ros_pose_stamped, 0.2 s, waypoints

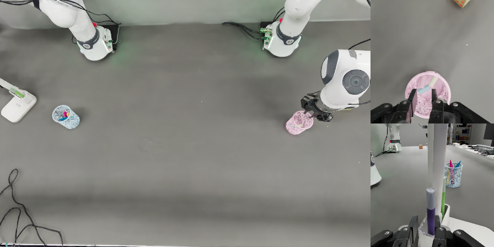R 269 -931 112, 17 93 -34, 98 -18 1, 26. L 460 536 149, -13 12 -98, 71 71 -1, 23. Camera 832 34 1057, -34 -4 -94, -1 100 -4
right_pose: {position: {x: 0.2691, y: -0.9310, z: 0.1115}, orientation: {x: -0.624, y: -0.527, z: -0.445, w: 0.367}}
right_gripper: {position: 0.0257}
left_pose: {position: {x: 0.4602, y: 0.5360, z: 0.1493}, orientation: {x: -0.380, y: -0.921, z: -0.031, w: 0.084}}
left_gripper: {position: 0.0232}

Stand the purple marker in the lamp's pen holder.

right_pose: {position: {x: 0.2674, y: -0.9516, z: 0.1237}, orientation: {x: -0.628, y: -0.515, z: -0.454, w: 0.367}}
left_pose: {position: {x: 0.4604, y: 0.5360, z: 0.1494}, orientation: {x: -0.380, y: -0.921, z: -0.030, w: 0.084}}
